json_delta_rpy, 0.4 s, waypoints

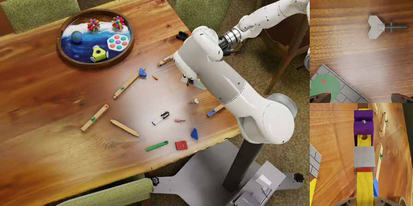R 459 -112 102, 30 91 -31, 29 22 93, 12. L 370 6 109, -1 -8 -100, 50 86 -7, 46. Camera -33 693 1204, 36 -36 -86, -71 -70 0

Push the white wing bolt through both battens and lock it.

{"right": {"position": {"x": 0.1, "y": 0.0, "z": 0.2}, "grip": 0.00}, "left": {"position": {"x": -14.4, "y": 3.9, "z": -19.6}, "rotation": {"roll": 4.2, "pitch": -1.4, "yaw": -26.0}, "grip": 0.57}}
